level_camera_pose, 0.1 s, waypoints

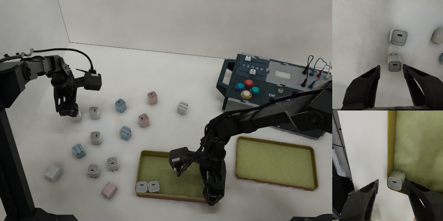R 119 776 264, -3 91 -40, 9 41 91, 52. L -299 773 541, -1 100 2, 18 2 -98, 46. Camera 820, 0 82 57, 100 0 0
R530694316497591460509541591052 L425693385499600502518502402046

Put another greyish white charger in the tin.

R530693316496592460508540591053 L426696384499600500517500401042
